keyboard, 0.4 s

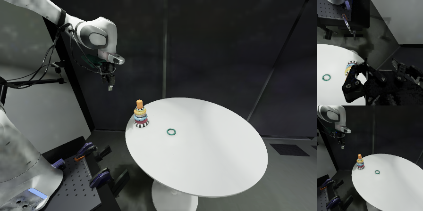R -332 221 652, -29 95 7, -66 -25 71, 88. Camera 513, -1 49 87, 100 2 0

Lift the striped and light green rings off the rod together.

> d24 f11 s9 k1 e8 j6
